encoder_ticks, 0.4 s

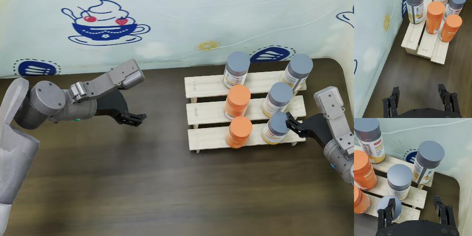R joints 28 75 -58 -117 71 18 -27, 478 -264 201, 80 18 -58, 32 -93 16, 69. L joints -47 43 43 -92 -16 49 -58, 507 116 247, 29 -59 -75, -92 -38 -6, 72. Camera 134 50 1177, 33 -2 -94, -7 -100 0
2362,2900,1389,712,2858,2257,1742,69,1510,2537,2532,996,1862,2600,1385,72

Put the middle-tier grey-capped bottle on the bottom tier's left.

2310,2825,1403,670,2893,2202,1566,67,1540,2574,2481,951,1825,2647,1396,72
